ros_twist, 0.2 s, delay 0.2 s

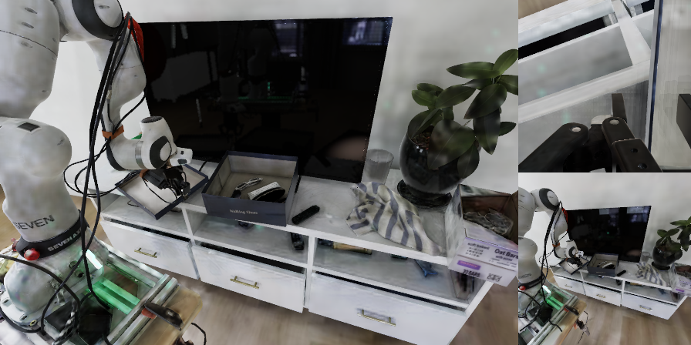R 420 78 35, 9 1 -100, 18 98 3, 38. Camera -148 -642 714, 70 43 -57, 49 -87 -6

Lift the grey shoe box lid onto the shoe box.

twist: {linear: {x: 0.001, y: 0.000, z: -0.005}, angular: {x: -0.02, y: 0.03, z: -0.02}}
gripper: {position: 0.000}
